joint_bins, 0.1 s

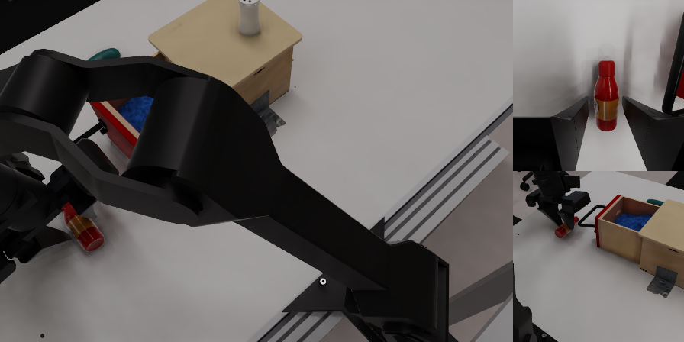R joints 36 133 102 -69 11 39, 342 212 24, -2 -25 -97, -2 -97 25, 39. Camera 32 179 556, 36 -31 -88, -67 -75 -1

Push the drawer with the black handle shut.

130 127 137 117 129 128 116
